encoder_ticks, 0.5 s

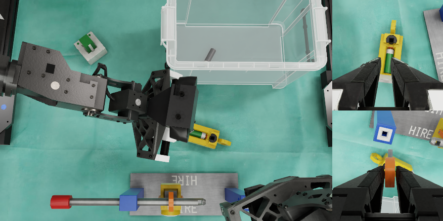R joints 29 2 2 0 82 -75, -188 -140 236, -3 7 -100, -25 96 7, 9. L joints -6 7 19 -4 18 6, -60 -37 164, -9 -69 -72, -99 16 -2, 10. Camera -132 2 687, 19 1 -98, 1 -100 -1
2383,2074,2073,2046,2985,1197,9,1979,2129,2270,2008,2258,2115,10

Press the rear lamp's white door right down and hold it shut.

2227,2096,2226,2045,2838,463,0,1958,2185,2595,1947,1532,2085,0
